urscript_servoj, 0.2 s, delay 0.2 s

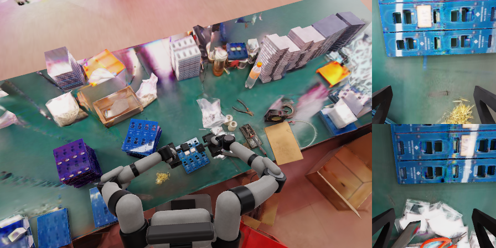R joints -40 52 -64 -95 -17 7 -59, 403 -177 94, -7 19 -98, 92 38 0, 89. L joints -30 32 -62 -110 15 72 -21, 360 32 95, 6 -18 -98, -93 -37 1, 89. Camera 48 -16 1354, 38 -2 -92, -5 -100 0
servoj([-0.6989, 0.9057, -1.1144, -1.6511, -0.2925, 0.1170, -1.0239]) # right
rq_move(2) # right
servoj([-0.5174, 0.5503, -1.0811, -1.9162, 0.2651, 1.2593, -0.3643]) # left
rq_move(2) # left

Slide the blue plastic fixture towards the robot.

servoj([-0.6801, 0.8791, -1.0935, -1.5986, -0.3023, 0.0655, -1.0311]) # right
servoj([-0.4947, 0.5345, -1.0606, -1.8792, 0.2538, 1.2371, -0.3504]) # left
rq_move(3) # left
